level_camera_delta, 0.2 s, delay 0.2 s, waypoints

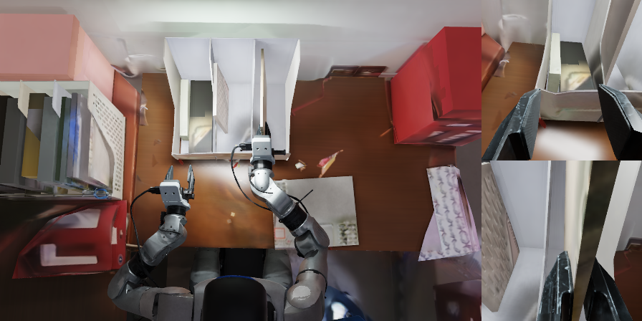R 61 1005 287, 4 17 98, 99 -10 -2, 7. L -161 1023 170, 4 25 97, 99 -11 -1, 45. Camera 1176, 0 98 19, 100 0 0

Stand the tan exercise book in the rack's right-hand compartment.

R496510500501499498493 L500501500500500500499
